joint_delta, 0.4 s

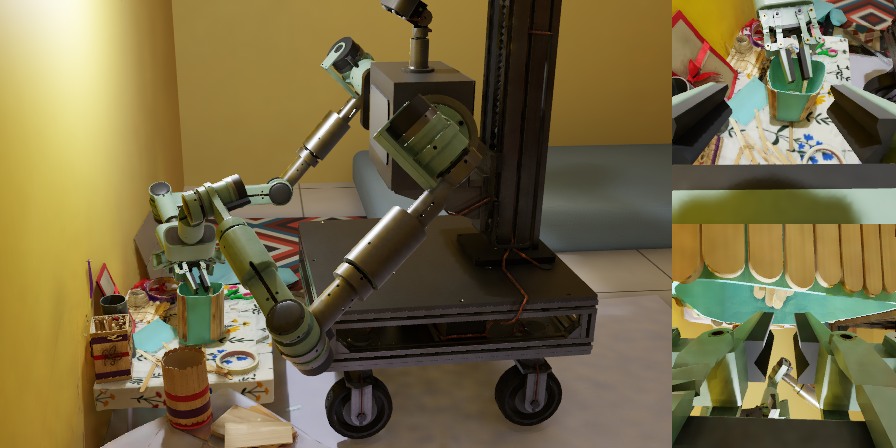R joints 137 -97 -65 -46 52 106 81, 534 -9 132, -30 85 -42, -94 -33 0, 15. L joints 44 64 -50 -105 -72 62 17, 549 101 227, 9 -75 -65, -99 -12 -1, 68. Torso joints 46. Base. Head 0 58. Camera 437 1645 876, -12 -93 -34, -99 13 0

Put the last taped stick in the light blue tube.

R503500501488501509515503 L500500500500500500500502 B500500500
